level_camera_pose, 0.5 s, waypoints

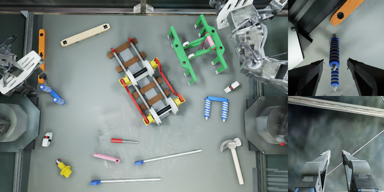R 151 441 326, -27 0 96, -13 -99 -4, 25. L -339 764 130, 19 97 -18, 68 0 73, 36. Camera 845, 1 99 13, 100 -1 0
R538610332473500596487401496025 L415691283519597482568500573036

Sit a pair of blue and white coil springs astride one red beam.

R538610332473500596487401496026 L415696282519597482568500573037
